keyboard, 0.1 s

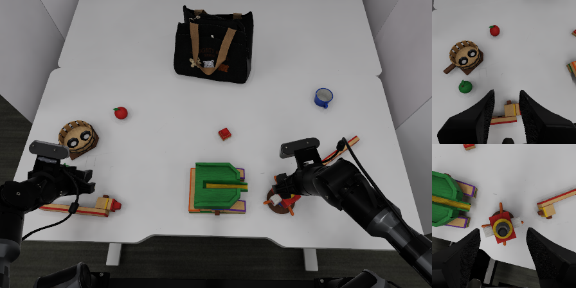R 190 679 240, -8 94 33, 97 -1 25, 66. L -322 667 254, 13 81 57, 98 0 -22, 35. Camera 848, 0 90 45, 100 0 0

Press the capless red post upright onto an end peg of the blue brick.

-
